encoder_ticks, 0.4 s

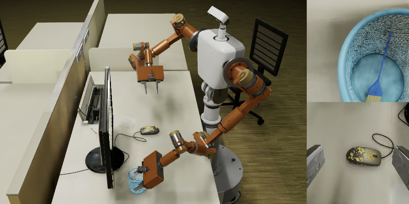R joints 151 -85 -108 -106 62 100 -4, 379 -4 239, 16 69 -71, 98 -19 4, 55. L joints 47 99 -123 -96 -8 93 27, 633 486 93, 67 -25 -70, -32 -95 4, 84. Camera 914 1469 1237, -29 -77 -56, -94 35 0
3766,1079,820,838,2758,3190,1998,55,2582,3178,647,956,1963,3112,2353,84

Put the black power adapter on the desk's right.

3766,1079,820,838,2758,3190,1998,56,2606,3097,727,863,1883,3203,2237,83
